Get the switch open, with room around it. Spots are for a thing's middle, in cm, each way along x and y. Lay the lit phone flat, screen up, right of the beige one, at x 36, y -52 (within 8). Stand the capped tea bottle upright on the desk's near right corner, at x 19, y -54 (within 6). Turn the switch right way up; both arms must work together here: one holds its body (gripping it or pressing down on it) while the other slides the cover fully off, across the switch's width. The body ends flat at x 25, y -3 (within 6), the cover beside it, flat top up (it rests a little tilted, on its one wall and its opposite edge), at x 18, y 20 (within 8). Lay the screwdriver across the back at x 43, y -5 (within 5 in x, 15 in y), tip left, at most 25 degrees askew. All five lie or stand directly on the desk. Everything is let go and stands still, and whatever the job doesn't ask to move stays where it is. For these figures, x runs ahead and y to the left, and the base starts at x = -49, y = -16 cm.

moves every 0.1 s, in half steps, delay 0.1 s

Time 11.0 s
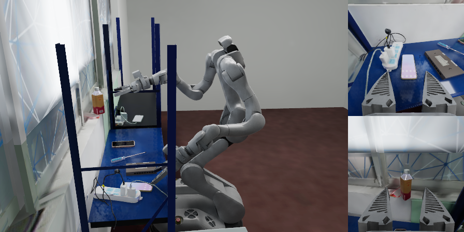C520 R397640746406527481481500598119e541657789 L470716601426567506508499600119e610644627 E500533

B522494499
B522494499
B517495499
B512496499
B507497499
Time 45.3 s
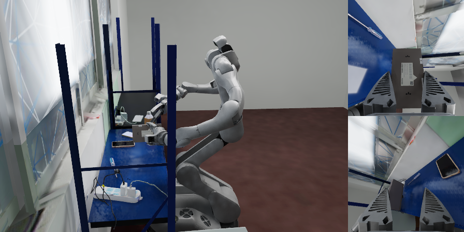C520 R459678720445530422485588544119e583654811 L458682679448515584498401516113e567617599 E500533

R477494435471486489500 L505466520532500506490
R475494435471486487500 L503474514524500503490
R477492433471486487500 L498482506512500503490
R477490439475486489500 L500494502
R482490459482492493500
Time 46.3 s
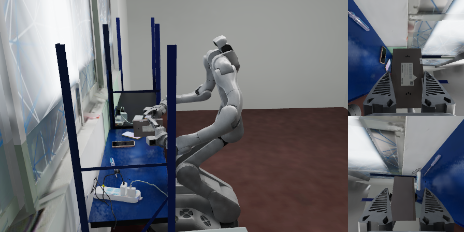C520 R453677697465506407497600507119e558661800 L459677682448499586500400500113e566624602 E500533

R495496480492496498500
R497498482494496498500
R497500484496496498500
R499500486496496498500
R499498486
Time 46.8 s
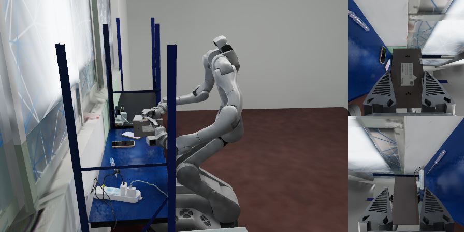C520 R452677693468502405499600502119e554661797 L459677682448499586500400499113e566624602 E500533

R499498486496498498500
R499500488
R500500492
R500498494
R502500494
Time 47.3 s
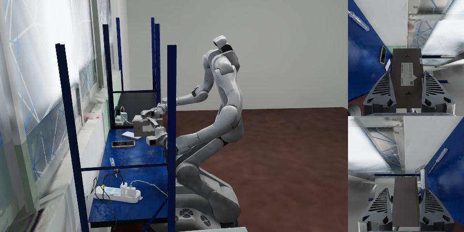C520 R451677692468501405500600500119e552661796 L459677682448499586500400499113e566624602 E500533

R502500494
R502500494
hold
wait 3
R503500486
R503500472
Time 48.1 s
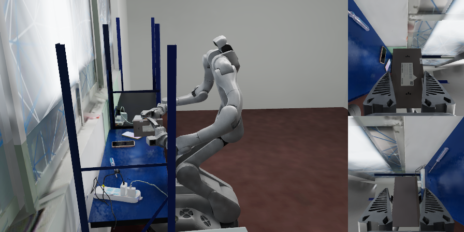C520 R452677690469500405500600500119e552661795 L459677682448499586500400499113e566624602 E500533

R499498480
R497498484
R497498482
R499498480
R497498484
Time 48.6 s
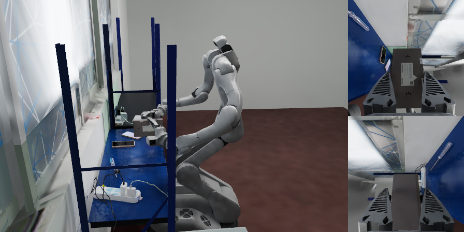C520 R453677685469500405500600500119e552662792 L459677682448499586500400499113e566624602 E500533

R496500492
R496498494
R496498492
R496500490
R496500490
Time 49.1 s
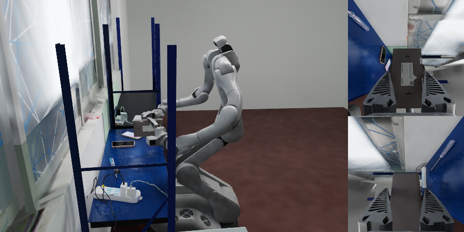C520 R454677682469500405500600500119e553662791 L459677682448499586500400499113e566624602 E500533

R496500492
R494500496500500502461
R494500500500500502461
R494500502500502500478
R496500502500502500478
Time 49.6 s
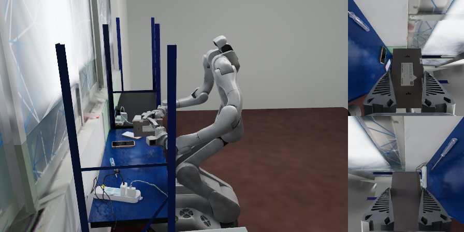C520 R454677681470500405500600500104e552662790 L459677682448499586500400500113e566624602 E500533

R496500502500502500478
R496500502
R496500502
R496500502
R496500502
R496500502
R496500502
R496500502
R496500502
R496500502 L502500502500500500514
R496500502 L502500502500500500509
R496500504 L500500502500500500508
R496498504
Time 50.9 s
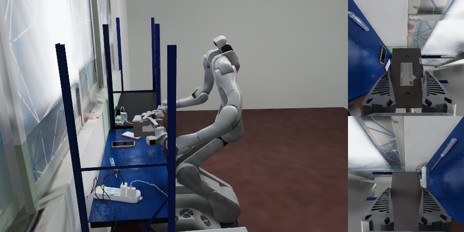C520 R454677681469500405500600500104e552662789 L459677682448499586500400499119e566624602 E500533

R496496502
R496496502
R496496502
R496498502 L503500480
R498498502 L506500458
L509506438
L509508430
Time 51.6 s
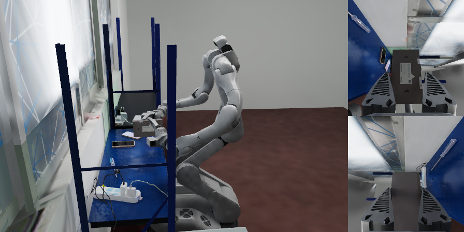C520 R453677681469500405500600500104e552662789 L460676675448498585501400498120e566622601 E500533

R498508494510498502490 L505520432490494496460
R496518490522498505490 L501532434482490495460
R495522484530496507490 L505552444474488493460
R495524482534496510490 L502562452470484491460
R497524478535496512490 L508570458469482488460e556478495
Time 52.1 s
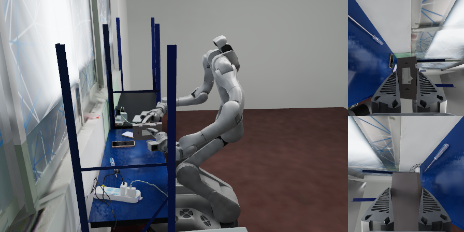C520 R452684679470519406496598521104e551662789 L459683660440513579497401514042e570616599 E500533

R499526476538496510490 L512576463467482486460e558482497
R497528476538496510490 L512576465469482486474
R495522474535494512490 L512574463469484488495
R493524476535494512490 L508570460469482488500
R493524478537496512490 L506566460468482490500
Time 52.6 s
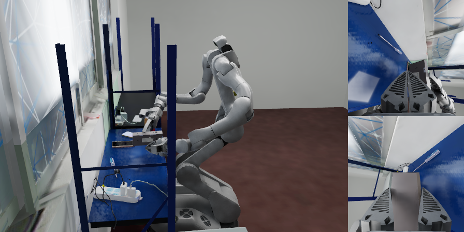C520 R452692674471545415489586549103e546662785 L459698650432538562485409539000e581612598 E500533

R493524478537496512490 L506564462470482491500
R491522476535496512490 L504564458468482490500e539520514
R489522477535496512490 L500560458468482490500e535526516
R489524477536496510490 L496556458470480493500
R489526477538496510490 L498544468476484495500
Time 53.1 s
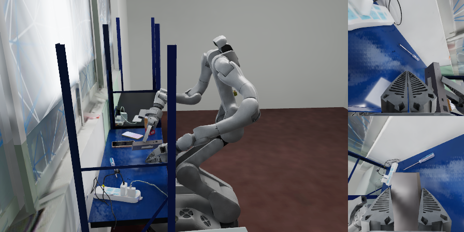C520 R452702669469570436480561577103e536658776 L459716638428560534468427561000e590614600 E500533

R489526477537496512490 L497530476482490497500
R489526481537496512490e340422574 L497514486490496498500
R489510487522498507490e349426597 L494502494
R448528534533506512490e316380581 L496498496
R420528538541510518490e321342513
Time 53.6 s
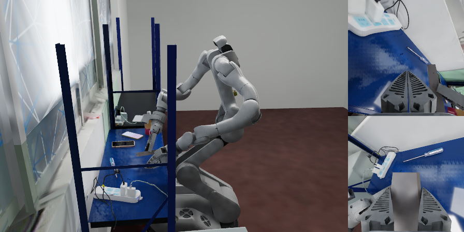C520 R459711662471584454473539588103e517646773 L459720635427564526464433564000e591617602 E500533

R428508508541504520490e355336443
R426498492541500524490e405356395
R437492475537498524490
R467514470525496515490
R485536477520496509490
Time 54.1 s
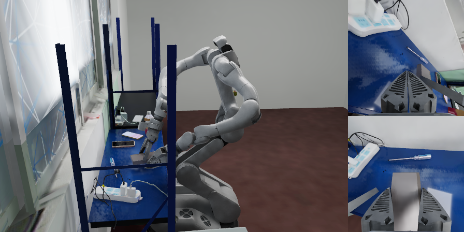C520 R449719661460590482471506596103e496622760 L459720635428564526464433565000e591617602 E500533

R496548494512496505490e525502449
R506550498e515506477
R492530502
R490524504
R494516504502500502518
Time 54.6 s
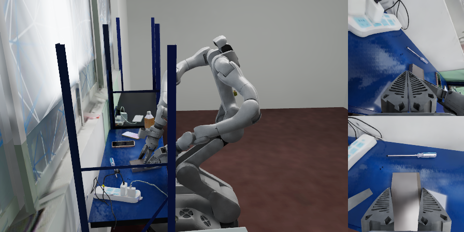C520 R450729660460590486470501595103e500622751 L459720635428564526464433565000e591617602 E500533

R496506506502500502518
R500500500500500500515 B500500500
R500500500
R494500504
R490500508
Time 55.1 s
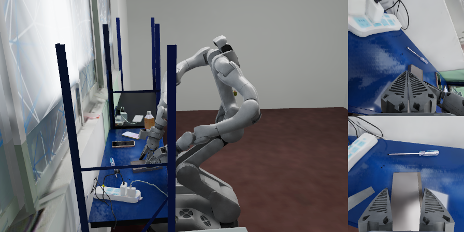C520 R451729659461591485470503595118e501623751 L459720635428564526464433565000e591617602 E500533

R494500506
R494500506
R496500504
R498500502
hold
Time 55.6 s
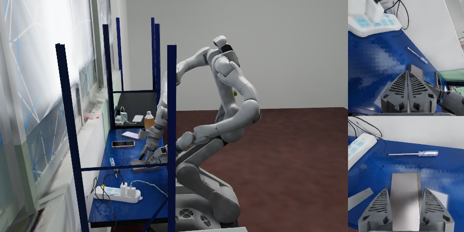C520 R451729659461591485470502595118e500622751 L459720635428564526464433565000e591617602 E500533

R492466510504500504500
R485430515506500506500
R488448505
R492482500
hold
hold
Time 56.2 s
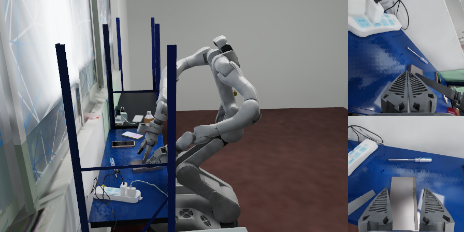C520 R449720661458590488469499595118e496618755 L459720635428564526464433565000e591617602 E500533

hold
R506500510494496504460 L497502518
R509502522488488507460 L494502536
R506508540484484509460 L487498553
R506508544483484511460e465474594 L483498559
R504512540486488509460e475470567 L483496559
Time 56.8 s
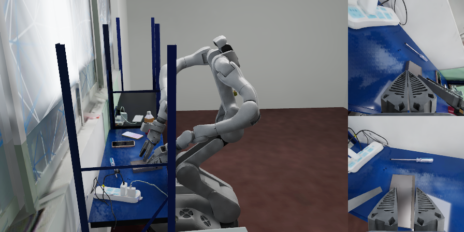C520 R452722667455586474459507591040e492617767 L459722645429565526463433565000e590620603 E500533

R495500522488492507460 L481494551
R495502514494494506475 L484494537e501530516
R500510508 L487502527498498504500e501530516
R500510504 L493510526
R500512502e496490496 L491508520
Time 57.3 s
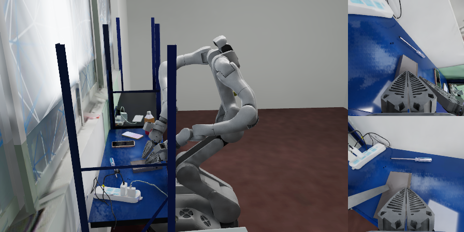C520 R452723670453582467455510589000e489614775 L457723653428564525464434565000e589626606 E500533

R502512502498498500500e494486494 L491506514
R498502498 L492506508
R498504500 L494506504
R502508500 L496508500
R500510502 L496508500
